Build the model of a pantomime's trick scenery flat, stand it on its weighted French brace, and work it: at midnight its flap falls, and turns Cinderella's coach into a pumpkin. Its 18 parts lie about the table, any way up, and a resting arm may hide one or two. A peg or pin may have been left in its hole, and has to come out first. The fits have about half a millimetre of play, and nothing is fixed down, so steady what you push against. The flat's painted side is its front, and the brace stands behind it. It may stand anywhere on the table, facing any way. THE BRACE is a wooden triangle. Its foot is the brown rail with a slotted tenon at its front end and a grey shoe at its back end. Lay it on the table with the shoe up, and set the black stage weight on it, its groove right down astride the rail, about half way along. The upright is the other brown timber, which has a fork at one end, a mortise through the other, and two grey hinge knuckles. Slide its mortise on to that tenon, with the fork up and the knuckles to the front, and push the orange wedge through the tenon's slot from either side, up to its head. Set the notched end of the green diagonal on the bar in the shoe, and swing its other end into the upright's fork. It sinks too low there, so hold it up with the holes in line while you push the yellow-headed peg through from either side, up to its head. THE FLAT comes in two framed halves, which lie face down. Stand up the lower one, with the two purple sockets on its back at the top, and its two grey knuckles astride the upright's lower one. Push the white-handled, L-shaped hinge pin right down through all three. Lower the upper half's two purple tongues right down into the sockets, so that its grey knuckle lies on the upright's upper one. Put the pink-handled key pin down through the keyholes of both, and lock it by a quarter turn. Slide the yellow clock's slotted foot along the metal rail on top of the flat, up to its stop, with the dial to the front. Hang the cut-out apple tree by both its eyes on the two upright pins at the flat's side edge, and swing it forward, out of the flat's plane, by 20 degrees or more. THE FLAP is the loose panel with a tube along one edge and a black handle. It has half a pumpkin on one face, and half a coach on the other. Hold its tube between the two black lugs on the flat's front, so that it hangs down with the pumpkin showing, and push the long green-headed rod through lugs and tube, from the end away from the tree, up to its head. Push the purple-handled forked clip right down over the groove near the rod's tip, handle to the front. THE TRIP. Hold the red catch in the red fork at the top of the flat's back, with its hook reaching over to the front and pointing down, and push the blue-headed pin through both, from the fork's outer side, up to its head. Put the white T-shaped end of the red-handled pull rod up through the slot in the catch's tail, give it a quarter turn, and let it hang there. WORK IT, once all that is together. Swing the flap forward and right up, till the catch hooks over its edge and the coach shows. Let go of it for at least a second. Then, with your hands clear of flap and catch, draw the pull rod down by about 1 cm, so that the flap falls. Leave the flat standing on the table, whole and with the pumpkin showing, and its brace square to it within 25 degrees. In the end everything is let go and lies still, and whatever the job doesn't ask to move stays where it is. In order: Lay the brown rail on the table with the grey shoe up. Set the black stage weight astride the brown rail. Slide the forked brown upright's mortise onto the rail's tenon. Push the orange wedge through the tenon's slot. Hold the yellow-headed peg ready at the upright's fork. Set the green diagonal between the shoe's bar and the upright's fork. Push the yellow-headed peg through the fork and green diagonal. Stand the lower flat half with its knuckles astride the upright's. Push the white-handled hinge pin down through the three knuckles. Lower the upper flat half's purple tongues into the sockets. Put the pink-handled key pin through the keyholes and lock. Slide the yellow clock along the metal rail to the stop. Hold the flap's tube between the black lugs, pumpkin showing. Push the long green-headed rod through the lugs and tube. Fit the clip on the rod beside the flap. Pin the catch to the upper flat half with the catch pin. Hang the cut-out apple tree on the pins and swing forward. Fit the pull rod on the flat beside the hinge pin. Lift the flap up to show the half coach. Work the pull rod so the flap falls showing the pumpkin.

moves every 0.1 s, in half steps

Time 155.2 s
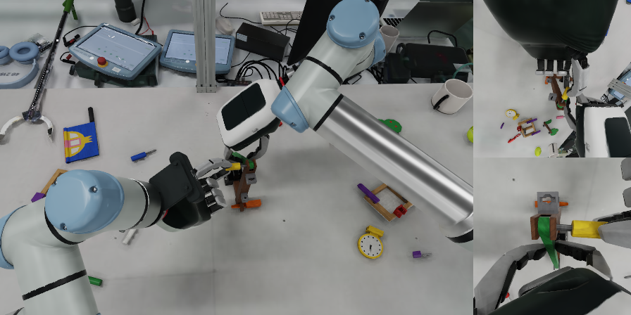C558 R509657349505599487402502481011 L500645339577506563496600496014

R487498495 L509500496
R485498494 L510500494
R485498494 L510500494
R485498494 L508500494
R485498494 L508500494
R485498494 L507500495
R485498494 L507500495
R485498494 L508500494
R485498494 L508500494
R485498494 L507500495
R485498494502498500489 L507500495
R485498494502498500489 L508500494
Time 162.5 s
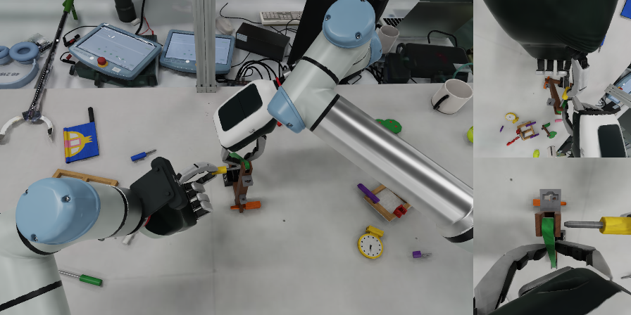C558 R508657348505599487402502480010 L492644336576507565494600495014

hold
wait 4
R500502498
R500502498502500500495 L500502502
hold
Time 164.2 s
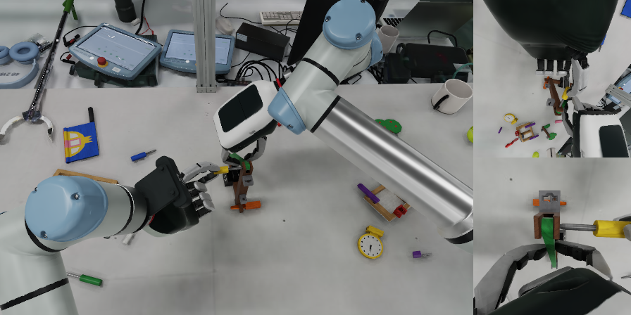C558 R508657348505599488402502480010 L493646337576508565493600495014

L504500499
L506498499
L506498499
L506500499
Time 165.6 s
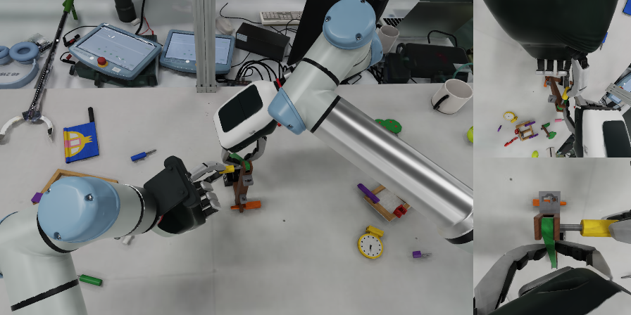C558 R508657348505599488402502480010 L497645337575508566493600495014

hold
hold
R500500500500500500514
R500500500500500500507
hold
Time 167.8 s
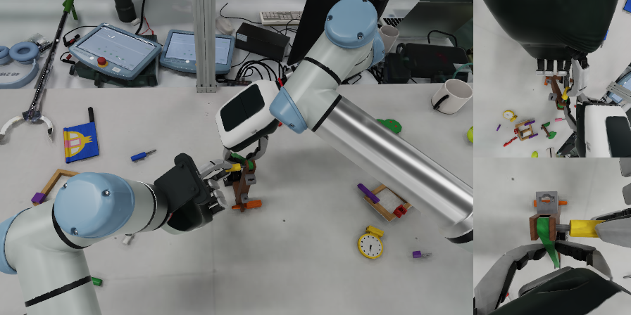C558 R509657348505599488402503480011 L500645338575509566492600495014

R491500496 L513502499
R491500496 L513502499
R489500495 L509502498
R491500496 L510502500
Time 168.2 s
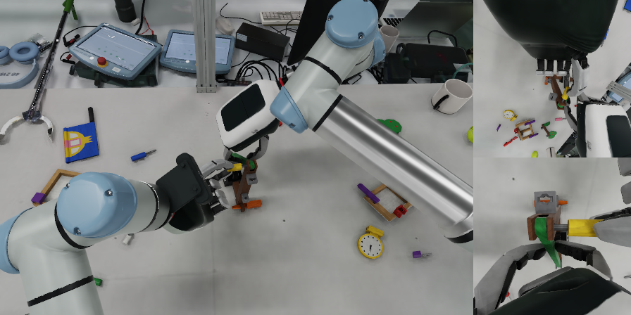C558 R509657349505599488402503480011 L501645338575509566492600495014

R489500495 L507502497
R491500496 L508504500
R489500493 L504502499
R491500496 L508502500
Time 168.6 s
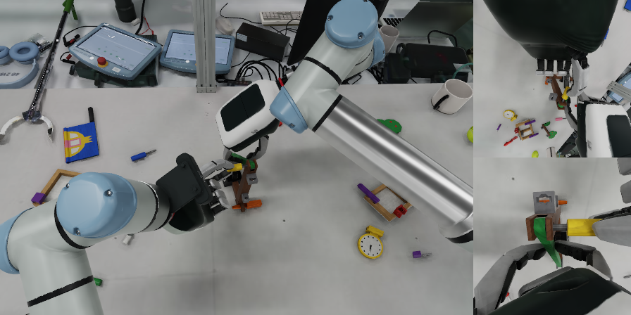C558 R509657349505599488402503480011 L501645338575509566493600495014

R491500496 L504502499
R491500496 L506502499
R489500493 L504502499
R491500494 L506504499
R491500494 L504502499
R491500494 L504502499
R491500494500500502489 L504502499
R491500494500500502489 L506502499
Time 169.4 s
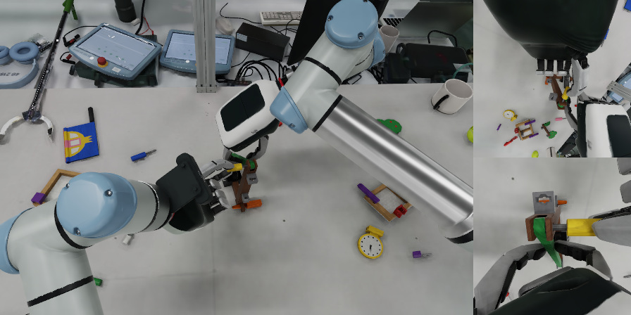C558 R509657349505599488402502481010 L501645338575509566493600495014

R491498494500500500495 L504502499
R491500494500498500495 L504502499
R491500494500498500495 L504502499
R491500494 L504502499
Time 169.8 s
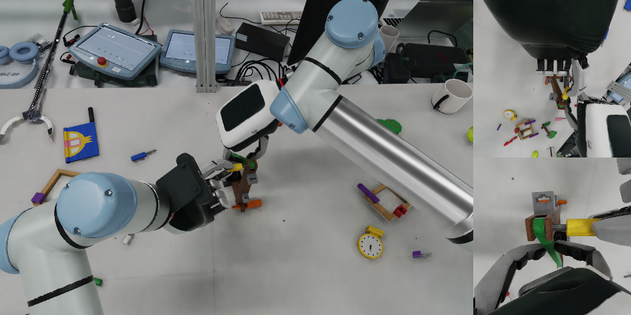C558 R509657349505599488402503481010 L501645338575509566493600495014

R491500494 L504502499
R491500494 L504502499
R491500494 L504502499
R491500494 L504502499
R491500494 L504502499
R491500494 L504502499
R491500494 L504502499
R491500494 L504502499
R491500494 L504502499
R491498494 L504502499
R491498494 L504502499
R491500494 L504502499
R491500494 L504502499
R491500494 L504502499
R491498494 L498502498
R491500494 L491502496
R491500494 L483502494
R493500496 L479500493
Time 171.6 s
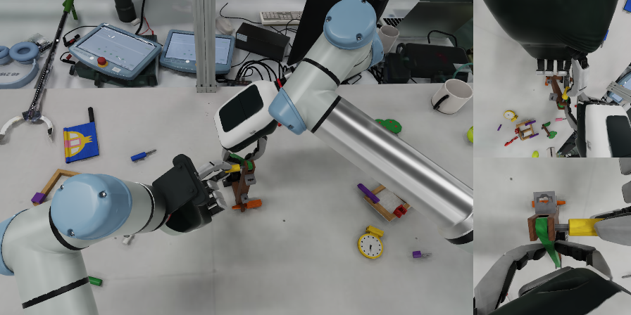C558 R508657348505599488402502480010 L499645338575509566493600495014

L479500495
L479498495
L480500496
L482500496
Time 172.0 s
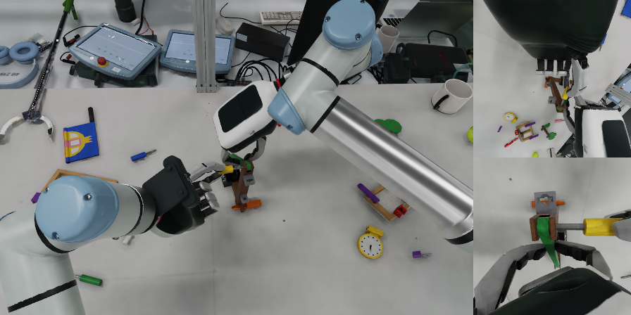C558 R508657348505599488402502480010 L496645337575509566493600495014

L490500500
hold
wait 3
R500498502 L498500498500498498490
R500496502498500500495 L495498495
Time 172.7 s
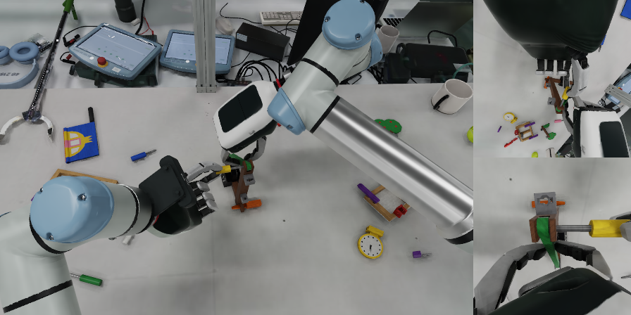C558 R508657348505599488402502480010 L495645337575509566493600495014

L494498492503496497490
L496498491
L497500493
L501500496
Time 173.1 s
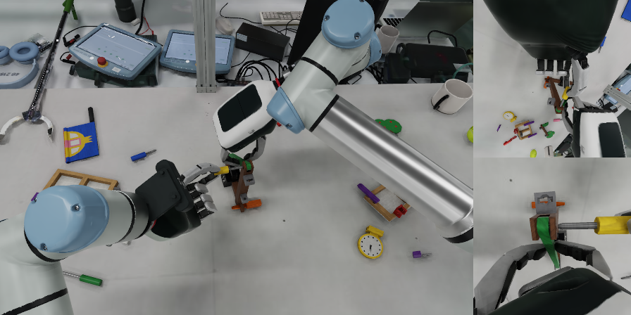C558 R507657348505599487402502480010 L494644336574507567494600496014

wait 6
L500500500
hold
L500498500500498500490
hold
hold
hold
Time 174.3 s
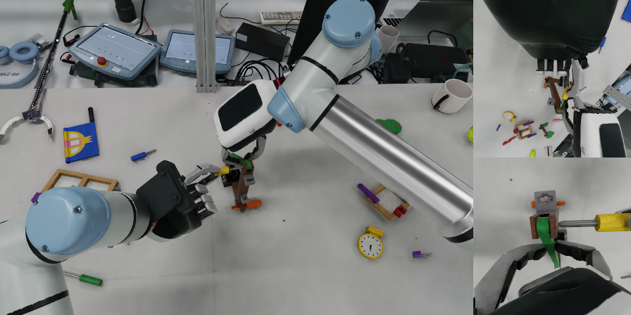C558 R508657348505599487402502480010 L494644335573507568494600496014

hold
L500498498500498502490
hold
hold
hold
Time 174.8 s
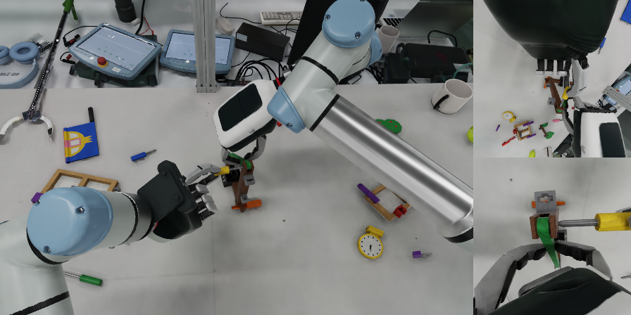C558 R508657348505599487402502480010 L494644335573507568494600496014

hold
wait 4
L500498500500498502490
hold
hold
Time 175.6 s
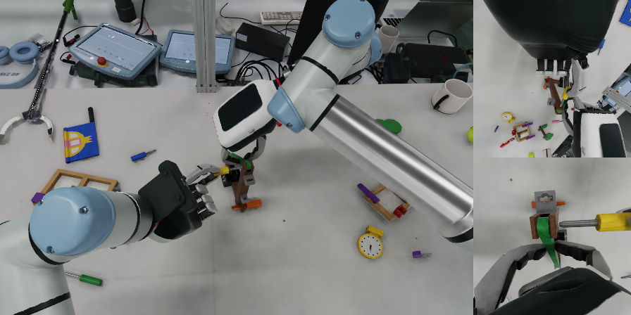C558 R508657348505599487402502480010 L494644335572509569493600495014

hold
L502500502
L501504504
L502504502
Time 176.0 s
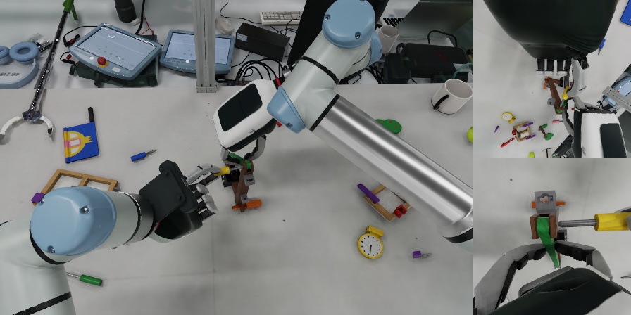C558 R508657348505599487402502480010 L494644335572508569493600495014

L503498503
L504498501
L504500499
L502502500
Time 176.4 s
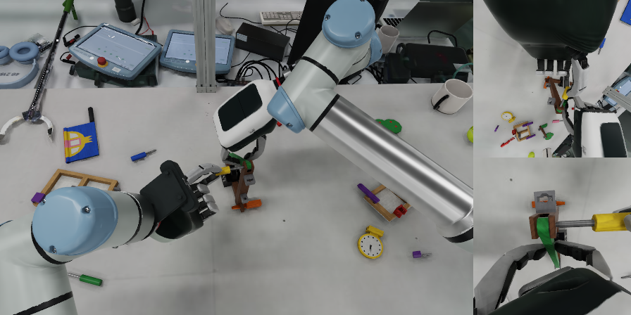C558 R508657348505599487402502480010 L494644335572508569493600495014

L503502503
L505502503
L505498503
L506496501
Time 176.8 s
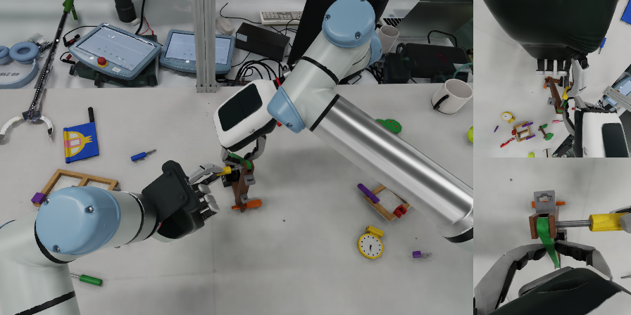C558 R508657348505599487402502480010 L495645336572509569493600495014

L508496502
L508496502
L506498501
L504496501
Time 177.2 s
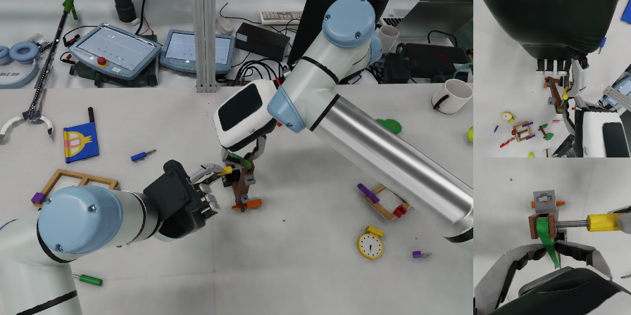C558 R508657348505599487402502480010 L496645336572509569493600495014

L504496501
L504496501
L502496500
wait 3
L510500502
L517500506
L515502506
L506502501
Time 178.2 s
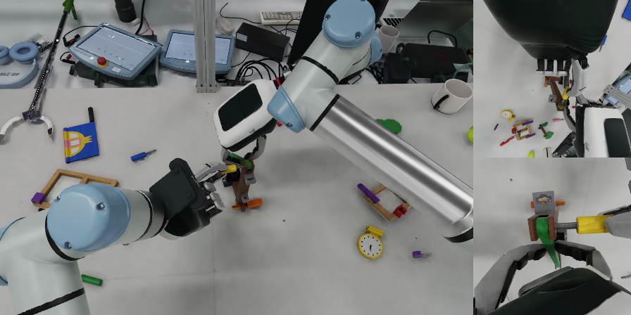C558 R508657348505599487402502480010 L498644337572508569493600496014

hold
hold
R500502500500500500514
R500500500500500500507
hold
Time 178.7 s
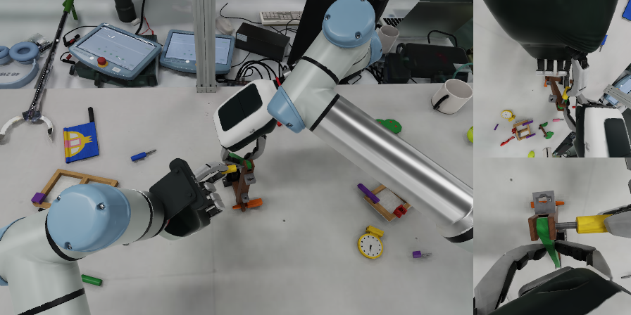C558 R508657348505599487402502480011 L498644337572508569493600496014

hold
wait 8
L506500501500500498490
L513500505
L519500506
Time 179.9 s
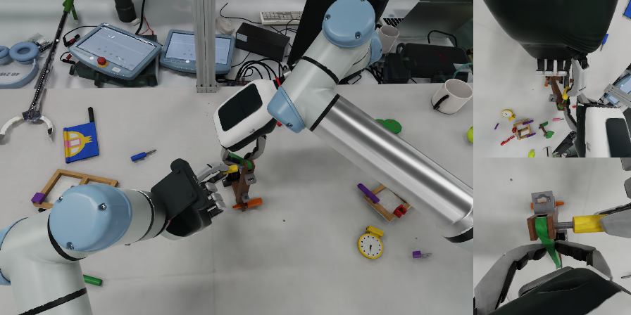C558 R508657348505599487402502480011 L499645337572508569494600496014

L523498507500498498490
L521498507
L521496507
R495500497 L515496506
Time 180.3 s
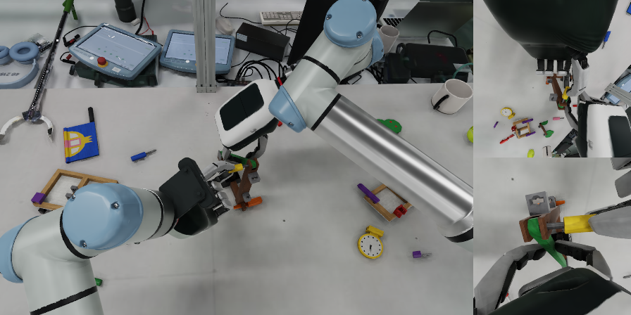C558 R509657349505599488402503480011 L502645338571507570494600495014

R493498496 L512496503
R493498496 L509496504
R493498494 L504498501
R493498494 L505498505
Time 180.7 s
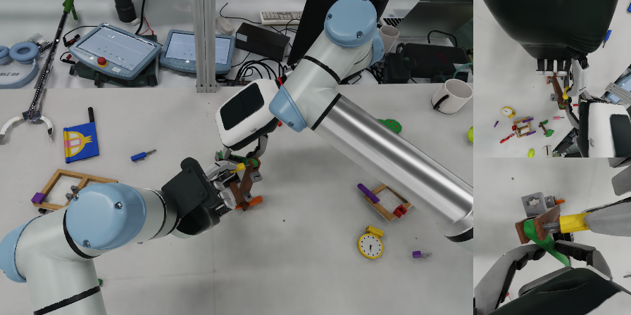C558 R509657349505599488402503481011 L503645338572507569494600495014

R491498494 L502498502
R493498494 L503498503
R494498492
R493498494 L503498503
R493498494 L502498502
R494498492 L502498502
R494498492 L502498502
R494498492 L502498502
R493498494500498500489 L502498502
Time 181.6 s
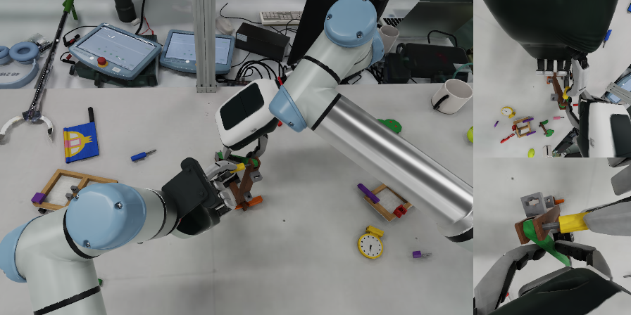C558 R509657349505599488402503481011 L503645338572507569494600495014

R493498494500498500489 L502498502
R494498492500498500494 L502498502
R494498492498500502494 L502498502
R494498492498500502494 L502498502
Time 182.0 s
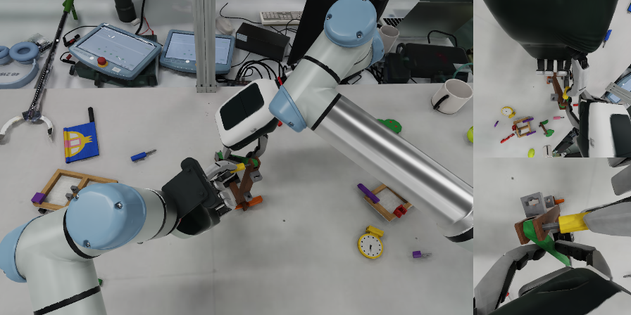C558 R509657349505599488402502481011 L503645338572507569494600495014

R494498492 L502498502
R494498492
R494498492
R494498492 L502498502
R494498492 L502498502
R494498492 L502498502
R494498492 L502498502
R494498492
R494498492
R494498492 L502498502
R494498492
R494498492 L502498502
R494498492
R494498492
R494498492 L502498502
R494498492 L494496501
R494498492 L488496497
R493498494 L483496494
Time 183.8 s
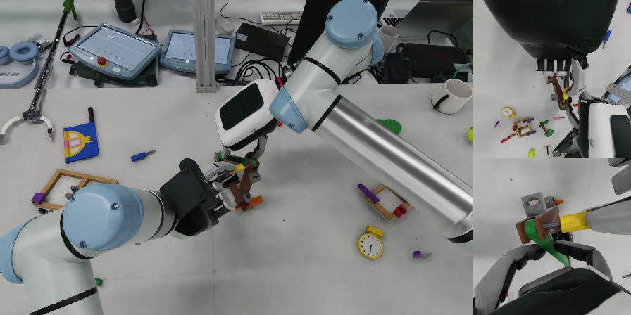C558 R508657349504599487402502481011 L502645337572507569494600495014

R497500497 L480496496
L479496495
L477496493
L481494494
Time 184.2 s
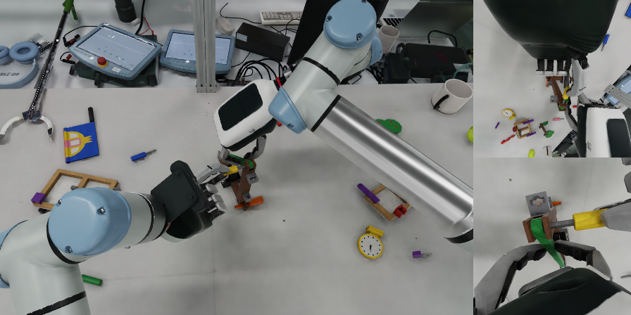C558 R508657348504599487402502480011 L498644336572507569494600495014

L482494496
L492494498
L496496501
L500496502
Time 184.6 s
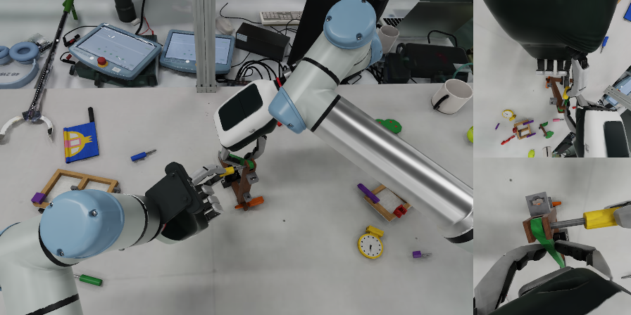C558 R508657348505599487402502480011 L497644335572507569494600496014

L500496502
L500496502
L500496502
L500496502
L500496502
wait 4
R500498502 L498500498501498496490
R500496502498498500494 L497502495501494494490
L497504495501496494490
